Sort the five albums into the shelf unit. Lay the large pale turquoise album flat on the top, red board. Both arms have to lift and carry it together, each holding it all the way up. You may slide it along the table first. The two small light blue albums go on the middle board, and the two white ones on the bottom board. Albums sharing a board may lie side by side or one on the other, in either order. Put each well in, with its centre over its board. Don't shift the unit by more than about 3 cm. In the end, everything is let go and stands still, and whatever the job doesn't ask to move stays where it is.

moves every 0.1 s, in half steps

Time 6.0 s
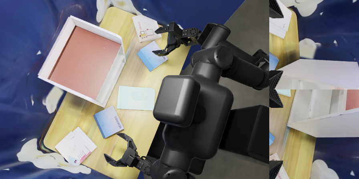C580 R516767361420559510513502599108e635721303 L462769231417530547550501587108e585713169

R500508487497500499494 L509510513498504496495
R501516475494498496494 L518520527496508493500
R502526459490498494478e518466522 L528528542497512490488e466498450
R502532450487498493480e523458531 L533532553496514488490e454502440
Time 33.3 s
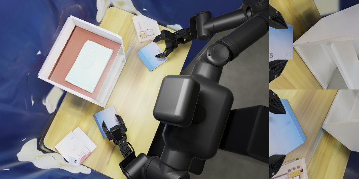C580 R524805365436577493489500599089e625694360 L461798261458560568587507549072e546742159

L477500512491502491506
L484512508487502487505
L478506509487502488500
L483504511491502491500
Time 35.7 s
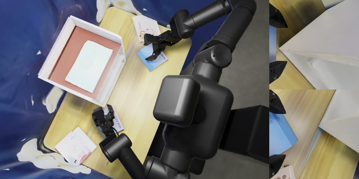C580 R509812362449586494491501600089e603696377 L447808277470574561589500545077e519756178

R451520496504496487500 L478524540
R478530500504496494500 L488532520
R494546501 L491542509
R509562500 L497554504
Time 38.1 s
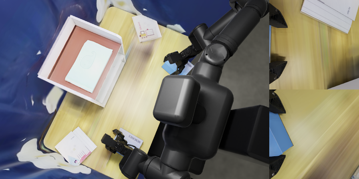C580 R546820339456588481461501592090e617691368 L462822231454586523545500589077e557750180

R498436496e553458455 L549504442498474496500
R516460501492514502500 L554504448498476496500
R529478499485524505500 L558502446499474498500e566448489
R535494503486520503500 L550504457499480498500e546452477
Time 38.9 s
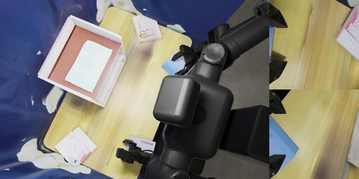C580 R554809337442578475487521597088e631683352 L480822215450586508515499599077e580732181

R548494498478528505494 L534472474499488498500e514454457
R542494499482524505500 L514444488
R534494501485520505500 L499434494503500501500
R536494500482524505500 L524454486515492499500
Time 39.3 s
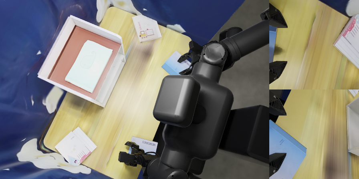C580 R562807336435571475502534594084e635682345 L484813214450586510511495599077e583724176

R540492500479528506500 L553470476528486497500e535394458
R530496498486518503500 L547490474516490496500e513414446
R529498499486518503500 L554496468513492495500
R529492496481524507500e517506458 L561488478528486497500
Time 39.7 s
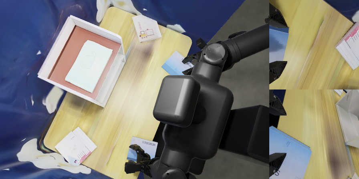C580 R567805336428565476514547587084e638682340 L492808211449583521503477597077e588708170

R529500499487518502500e515506463 L554496473516488496500e507420474
R523498502487520505495 L554496470516488496500e495422464
R525494501479524508495 L564488481528488497500
R526502498486518503500 L557498476517490494500
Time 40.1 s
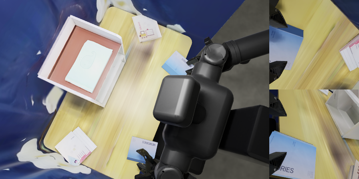C580 R572805335422560480524557578080e641684333 L503806207448580530494461592077e590692167

R520502499487518505500 L552496474518490495500e488444477
R522496500479526508500 L556484478529486499500e480438470
R529502499477530507500 L576494473530484494495
R526504498477530507500 L568496475532484493495
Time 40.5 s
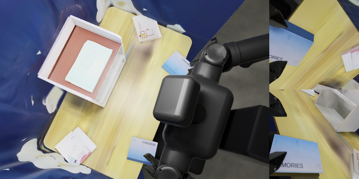C580 R576804335416553486533569564079e642686328 L513803204445573541485443580075e588682164

R521504498475530508495 L554500477533484494495e477482471
R521506496475530508495 L545504477532482497500e471496461
R519506497475530508495 L543508487532484497500
R517508498475530508500 L538512490533484494500
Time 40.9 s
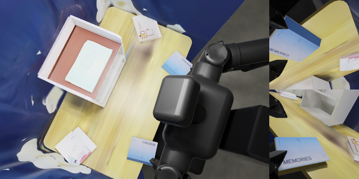C580 R579805335411545496540582542074e643690323 L521803200440562551474425561072e584682159

R517508498475528508500 L527510491534484496500e482528478
R516508496475528508500 L524510490533484499500e481532476
R517506498475530508500 L528512493534486496500
R517506498475530508500 L528512493534486496500
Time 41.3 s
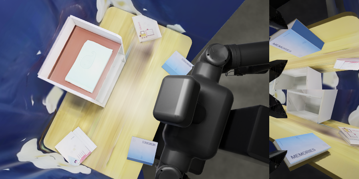C580 R582806335409540508540590518073e643692320 L526805199434549557467413536072e581688156

R517506498477528507495 L525512492532484497495
R514506497479526506495e502512472 L523512493530486498495
R510504497485518505500e502508477 L516508496520492499500
R510504502489516505500 L512508496515492499500
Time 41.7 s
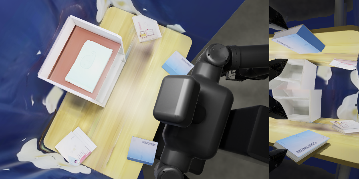C580 R585806334409537517537593499069e643694316 L530806197429538559464408517068e580695155

R511504504488516504500 L513504498517492498500
R511504499487516505500 L513506498517494498500
R508502498488514504500 L510504497513494498500
R511504499487516505500 L505504497506496499500
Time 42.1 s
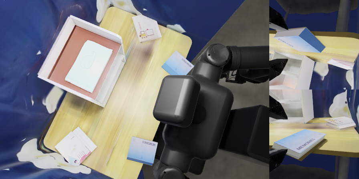C580 R586807334410536524534593487069e643696314 L532807197427533559463407506067e580699155

R511504499483520506500
R511504499487516505500
R505502497494508501500
R504500500
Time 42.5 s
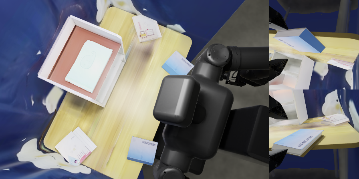C580 R587808334411536528530593478069e643696313 L532807196427533559463407505067e580700156

hold
hold
hold
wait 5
R500508500503502505500 L499508503501502506500
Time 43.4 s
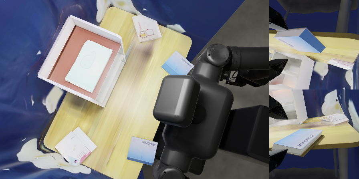C580 R588807334411535529530593478069e643698312 L532807197426532560463407505067e580701156

R499514498507502510500 L498514505502504513500
R494532496513504518500 L494530510503506523500
R493542499520506526500 L493542513505508531500
R489552496523508529500 L490550516506508535500
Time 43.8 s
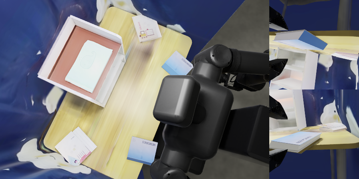C580 R588812334408518536515598488069e639712309 L532812198425516564481402503067e578715160

R487554497522508527500 L488552515506508538500
R475546504518506522494 L478544522504506529495
R465538511514504515494 L468534530503504519495
R451522518508500507488 L460516536500504509490
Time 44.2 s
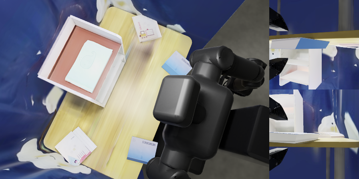C580 R584820335409501540501600499063e629731306 L528819203426501567499400500063e571733168

R441510521502500504491e493510517 L455506540499502503492
R445498524501500502483 L459498539501500502484e490500489
R450498516501496502487 L465498533501500502487e489500488
R473498509501498502468 L482498522500504500467
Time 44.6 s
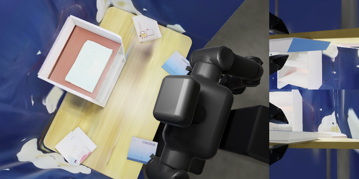C580 R574820339408500540500600500044e628732308 L520820210426500567499400500045e570733167

R491500505500500500474 L491496509500502500473
R496500502500500500482 L499500498500500500481
R498500501500500500494 L500502500500500500493
L500502500500500500494
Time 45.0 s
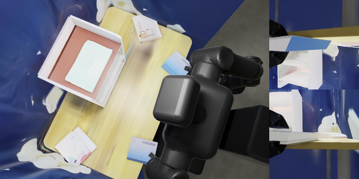C580 R574820339409500540499600500026e628732308 L520819210426500567500400500028e569733167

L500502500500500500494
L500502500500500500504
R500502500502500499483 L500502500500500500490
hold
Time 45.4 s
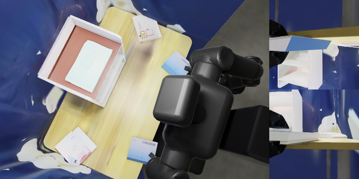C580 R574820339409499540499600500026e628732308 L520820210426500567500400500028e569733167

hold
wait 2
R500500500 L500496500
R500498500 L500490500
R500470500 L500464500
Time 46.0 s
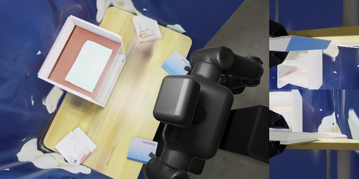C580 R573819339409500540500600500026e629731309 L520818211426500567499400500028e570732166

R500444500 L499438498
R488430495502496504490e539438511 L492430520500502504490
R472432489503494505490e532446515 L485434541502504508490
R451446482504492507490 L478446558504506512490
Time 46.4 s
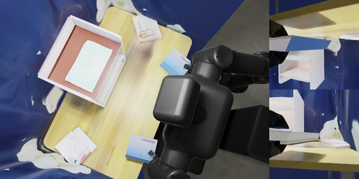C580 R569808339408498538499600502026e635722310 L517807216427499569502400500028e574723162

R444458479505492509490 L475458562503506510490
R438462480505492509490 L474462565505506509490
R460474487504494507490 L483472542504504507490
R459472485504494507490 L483474542505504509490
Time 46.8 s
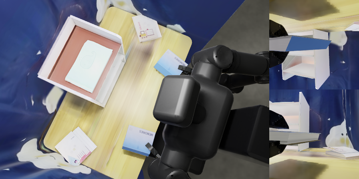C580 R559803335406494534495600504026e636720310 L513801226430494571506400498028e575723162

R446468482506492508490 L478468554503504510490e492510497
R434458480505490511490e498502514 L471460566504504512490e490512498
R458472488504494507490e500502518 L482472545505504509490
R455472487505494509490 L482472545504506507490
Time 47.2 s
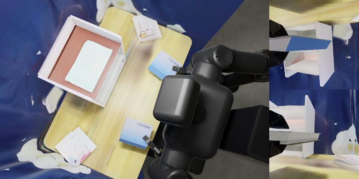C580 R550797332405489529491599507026e636720312 L509797237432490573511401497028e574724162

R446468482505492509490 L478466554504506507490
R432458481505490511490 L472456564505506511490
R456470489504494507490 L481470541504504507490
R456468489500494500490 L481470541500502500490
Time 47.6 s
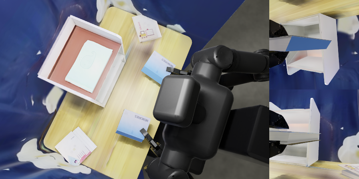C580 R539792330404486524488599509026e636721313 L505792246435488575514401496028e573726163

R447466484497492495490 L480466553497504495490
R441454481496492496490 L478454563499506494490
R461468486497494499490 L484466539
R461466486497494499490 L484466539501504497490e491500491
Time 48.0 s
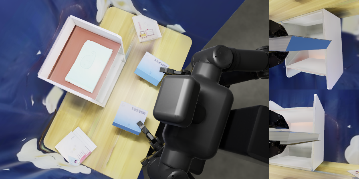C580 R530787327402491520492600506026e637717315 L501786256436493577509400498028e573725162

R450466485496492493490 L481466552499506494490e489502492
R439452481496492496490 L473452563502506495490
R461464489 L481462541
R461464489497494499490 L482462540501504497490
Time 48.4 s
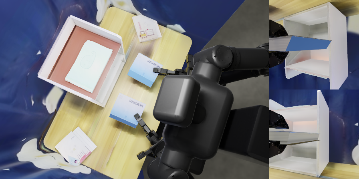C580 R520781324401496516497600502026e638715317 L497781266439497579503400499028e572726162

R454466485497492495490 L481466547497504495490
R452458484498492496490 L480456548501504497490
R461466489496496497490 L481464539501504497490
R476474492e501498497 L486474525
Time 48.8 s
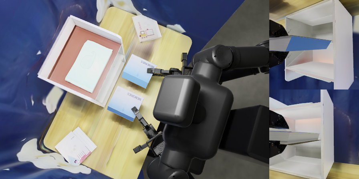C580 R512776322401501512501600500026e638714320 L494776274441502581499400501028e572727162

R480478492498496501490 L488478520502502499490
R479482495 L490482521
R479480495500496500490 L490478521
R482482496 L493480517502500499490
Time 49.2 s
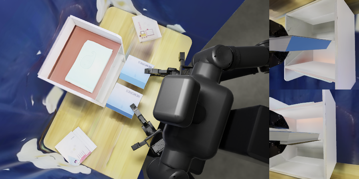C580 R509775321401503510503600499026e638714320 L493774277442503581498400502028e571729163

R485482496 L493482513
R487484496 L492484511
R487484496499498503490 L492486511501502502490
R487484497 L495486512e488508495
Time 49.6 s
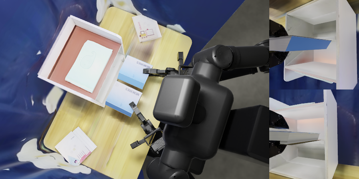C580 R507773320401504509504600499026e637715321 L492773279442504582497400503028e571729164

R487486497500498500490 L494484510502500499490
R490488498 L495488507
R495488498 L496488504
R497490499 L496492502
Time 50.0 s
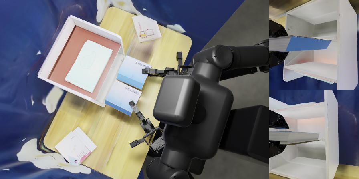C580 R506772320401505509505600498026e637715321 L491772280442505582496400503028e570730164

R497492499 L498492501
R497492499 L498492501
R497492499 L498492501
R497492499 L498492501
R500496500 L498496501
hold
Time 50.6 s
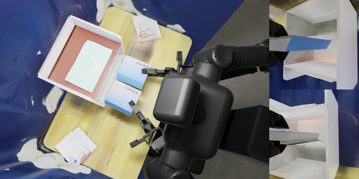C580 R505771320400504509503600499026e637715321 L491771280442504582496400502028e570730164

hold
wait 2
R486500507 L486500507
R472502512 L472500512
R450498521 L451502523
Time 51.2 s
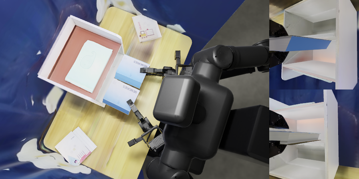C580 R502772322400505509504600498026e636718322 L488771282442504582496400502028e568733165

R437500525 L438504527498498501490
R443496524 L440500524
R443496524 L441500525501496502490
R437500525 L436504528
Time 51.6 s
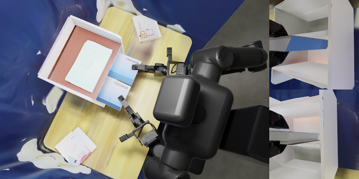C580 R491773326400505509505600499026e631727324 L476771288441504580496400502028e563742171

R441496525e468548498 L442502527e452542520
R450500521e469542496 L448506522e450536512
R454508521 L453512522
R458514519 L458518519
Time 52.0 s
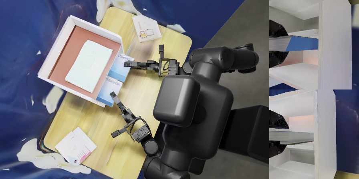C580 R481774330400504509504600499026e625735324 L466773292440503580497400501028e555749175

R464516514 L463520514
R479510506498500501527 L479516508499498498527
R492506502498500501527 L492508502499498498527e485504496
R499504498500500500523 L499506498499500498521e488500490
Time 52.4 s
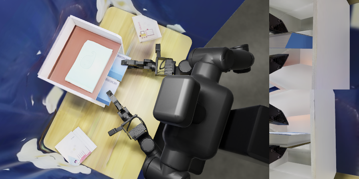C580 R478775332400503509503600499046e621738325 L462774294440503580497400501049e552751177

R499504498499500498509 L502506499498500501508
R500504500 L502506499
L502508499
L502506499
